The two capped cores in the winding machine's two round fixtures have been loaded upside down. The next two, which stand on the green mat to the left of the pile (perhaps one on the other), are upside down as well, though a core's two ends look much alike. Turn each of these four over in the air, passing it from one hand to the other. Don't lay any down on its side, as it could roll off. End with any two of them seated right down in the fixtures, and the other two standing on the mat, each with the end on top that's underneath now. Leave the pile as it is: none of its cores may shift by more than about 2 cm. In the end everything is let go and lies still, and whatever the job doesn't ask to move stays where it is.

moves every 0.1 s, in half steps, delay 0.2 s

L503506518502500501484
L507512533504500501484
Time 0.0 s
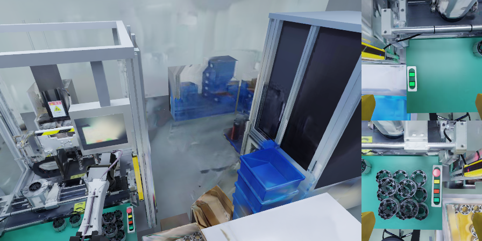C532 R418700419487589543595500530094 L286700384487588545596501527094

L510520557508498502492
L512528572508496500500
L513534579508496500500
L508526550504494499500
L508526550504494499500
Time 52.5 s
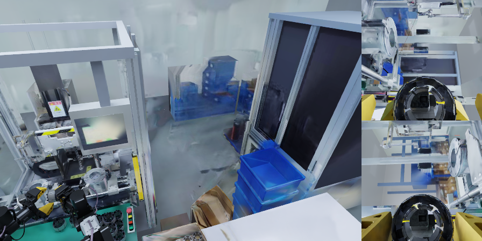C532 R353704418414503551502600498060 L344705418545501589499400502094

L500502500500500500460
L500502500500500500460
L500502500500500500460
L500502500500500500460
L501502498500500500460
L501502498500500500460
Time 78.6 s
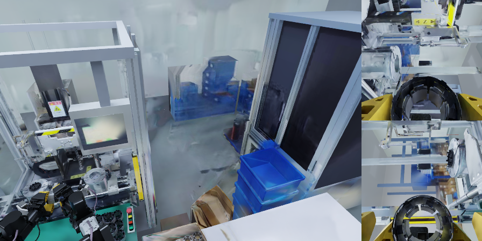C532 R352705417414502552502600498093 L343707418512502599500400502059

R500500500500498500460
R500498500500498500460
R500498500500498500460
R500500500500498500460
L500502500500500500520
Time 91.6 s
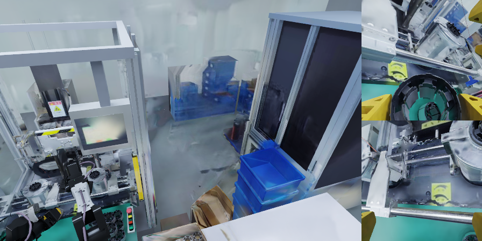C532 R360716434445569548584545532093 L344728412519530594577436505060

R494470448472482554500 L493412508513490441490
R493466446472480554500 L491408510513490439490
R494464442472478554500 L493412510513490441490
R496464443472478554500 L495418511513492441490
R494464440470478554500 L503430511512492445490
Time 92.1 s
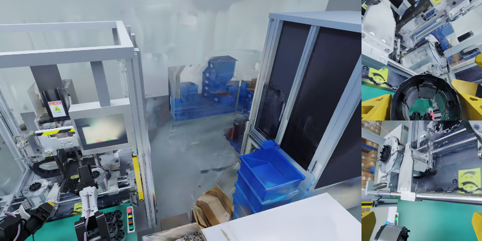C532 R362714429424556535565572526093 L341719414519520596552415508060

R494464440470478552500 L507436512514492446490
R490464441470478552500 L510440515515492448490
R488466442468478551500 L510448517513492450490
R485470444467476549500 L510460517508490452490
R487474444464478544500 L513464514508492457490
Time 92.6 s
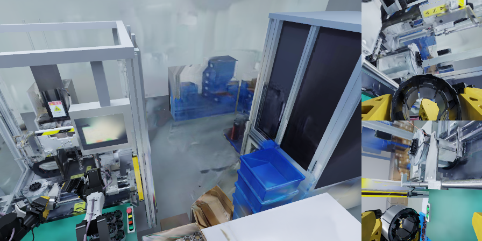C532 R362710424408533523537591520093 L341712415519510598524403505060

R490478449467480534500 L511462514508492465490
R493482452466482532500 L507464510508494471490
R494480457470482531500 L505466510507494477490
R495488459469484527500 L506466508507496481490
R496496463467484520500 L506466508508496486490
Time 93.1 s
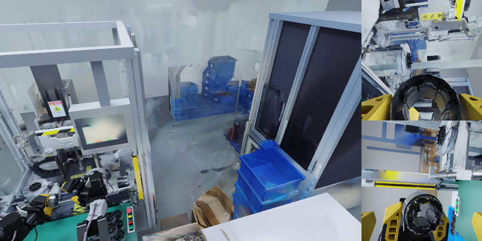C532 R360706420401510514512598513093 L343711417517506598506400505060

R496502470468486516500 L507466506510498488490
R495506476474488509500 L507468506509498492490
R495512480478490504500 L507470506509498492490
R494510484485490500500 L507470506506498493490
R496506484492490500500 L505474504506498493490
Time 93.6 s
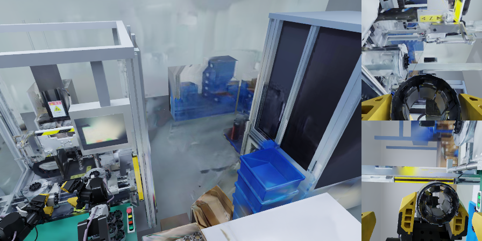C532 R360704417400501510501600502093 L343710417516505599503400504060

R496506486494490500500 L503484503
R496504486496492501500 L500496500
R495504488496494499500
R498502491
R499500496
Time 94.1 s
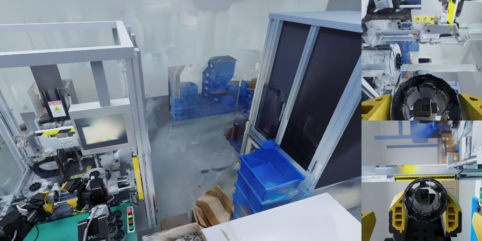C532 R360705416400501507501600499093 L343707418515502599500400502060

hold
hold
hold
hold
hold
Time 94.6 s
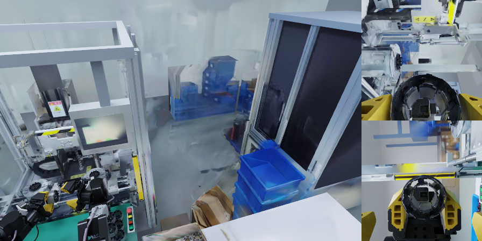C532 R360705416400501506501600497093 L343707418515502599500400502060

hold
R492496500
R485496500502498501500
R473498500
R464498502502496501500
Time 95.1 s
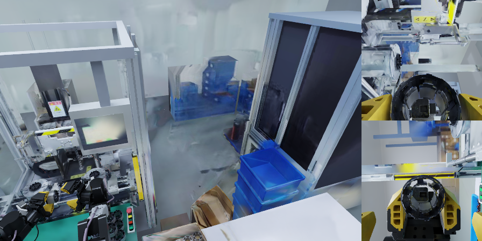C532 R360705415400501506501600498093 L343707418515502599500400502060

R464498508
R469490514
R471482514507502504500
R473480513507502504500
R474482511
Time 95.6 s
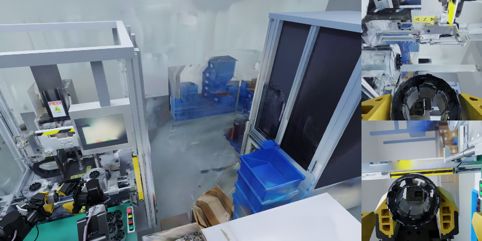C532 R354707414400502502502600496093 L343707418515502599500400502060

R476482510
R476482510
R482482511
R486482513
R490482514
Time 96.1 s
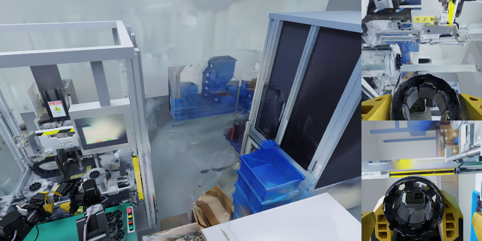C532 R351707413400502502502600497093 L343707418515502599500400502060

R490482514
R490482512
R493486508
R494492505
R497496503
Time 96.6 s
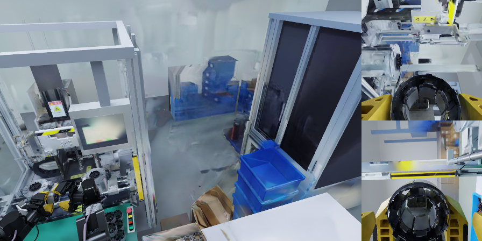C532 R350706414400501503501600499093 L343707418515502599500400502060

hold
hold
hold
hold
R500500500500498500460
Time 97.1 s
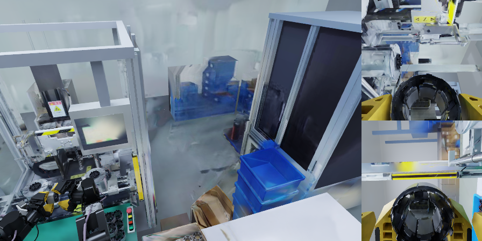C532 R350705415400501503501600498093 L343707418515502599500400502060

R500500500500498500460
R500500500500498500460
R501500498500500500460
R501500498500500500460
R501500498500500500460
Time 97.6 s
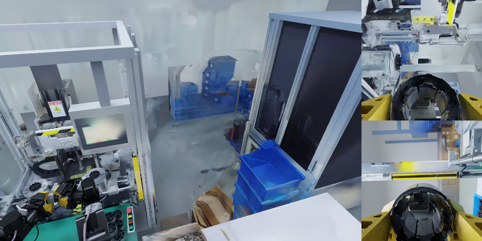C532 R350705415400501503501600498060 L343707418515502599500400502060

L500500500499500502519
L500500500499500502519
L500500500499500502517
L501514498
L501516498
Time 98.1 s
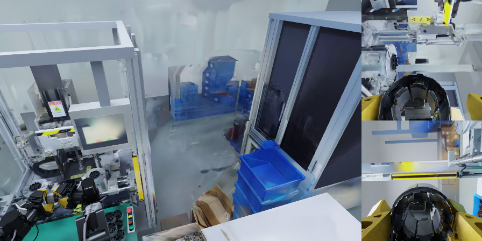C532 R350705415400501503501600498060 L343705418515500599499400500078

L500516500
R510500501 L491516495
R520500504 L482514491
R530504505502500492490 L454514478496502501516
R536510504506500485490 L432514470498502501516
R536498506514502489490 L433510474498500499508
R527484506529500487490 L434502475
R518476497532498482490 L439528474493508502500
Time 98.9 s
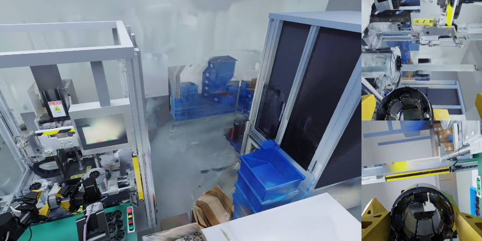C532 R353712415401510502510599489060 L334702414513498599499400498094

R514472496539496480490 L435538473491510502500
R511470497547496476490 L451534475491512502500
R511476499550494471490 L467534478489514501500
R511482497552494465490 L487536486490514499500
R507486498552492463490 L500538492490510499500
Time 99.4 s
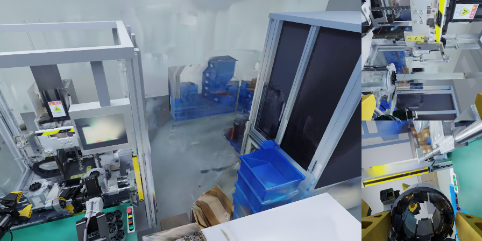C532 R356716413405532501532594490060 L320701410513497599499400497094

R504488495550490463490 L506540495490508499500
R505490497547490461490 L501538498490504499500
R503498497543492460490 L499538498490502499500
R499508498539492457490 L496536499490502499500
R495520494536494456490 L498530499492502500500
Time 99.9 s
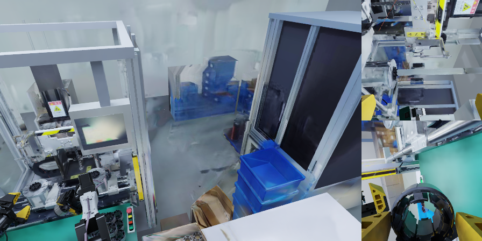C532 R357721410420559505559580508060 L320702409517498598499400498094

R493530496532496455490 L498516499
R492540498528498454490 L499510502
R494546500526500453490 L498506501
R494548500525502451490 L499506502
R496546501525502451490 L499506502
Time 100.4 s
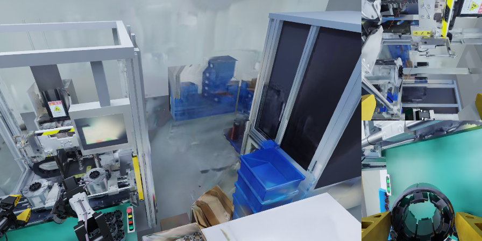C532 R355730405441580512580556522060 L320705408518501598499400501094

R494550505527504451490 L499504502
R497554510527506451490
R502564513524508455490
R507570519522508459490
R511562520520508466490
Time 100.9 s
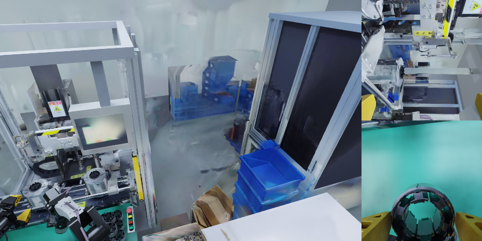C532 R353745401470593520592524531060 L320706409518502598499400502094

R511562520519506472490
R513562514515506475490
R518566509511506476490
R522562504506506479490
R520552504506506485490
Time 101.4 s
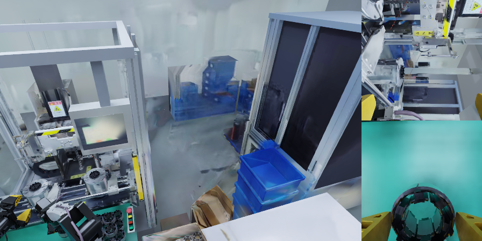C532 R352756403485595529595506531060 L320706409518502598499400502094

R518540503505504491490
R518534501503504490490
R518534501502502492490
R516532501502502492490
R519532499502502492490
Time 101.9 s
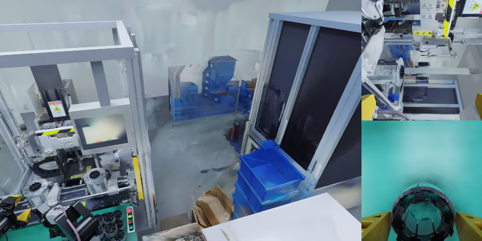C532 R352763403488594530595503530060 L320706409518502598499400502094

R519532499502502492490
R519528499502502492490
R519524499501502490490
R518522501501502490490
R516520501502502492490
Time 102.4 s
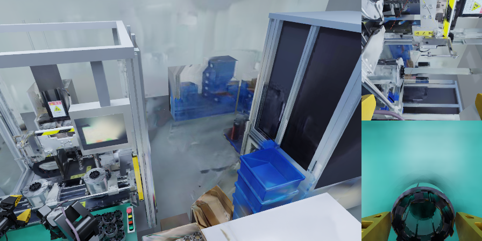C532 R352766403488595530595503530060 L320706409518502598499400502094

R516516501502502492490
R516514503502502492490
R516514501502502492490
R516514501502502492490
R516514501502502492490
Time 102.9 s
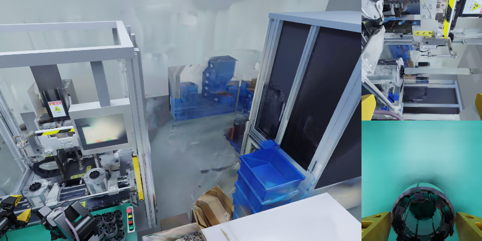C532 R352766403488595530595502530060 L320706409518502598499400502094

R515512500502502494490
R513512500502502494490
R513510500
R512504501499502496518
R512498501499502496518
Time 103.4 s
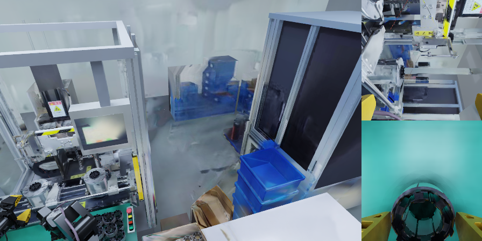C532 R353767403489594532595501530060 L320706409518502598499400502094

R508492500501502498516
R502486499499500502500
R496470499502500509500
R494454500502500513500
R494428498502500513500
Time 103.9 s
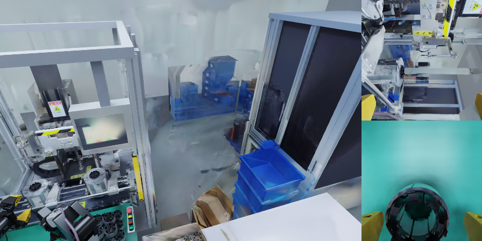C532 R354767404491594533595498530077 L320706409518502598499400502094

R493408496503500511500
R492392493500500508500
R485376496500500508500
R480386498501500511500
R477406500501500511500
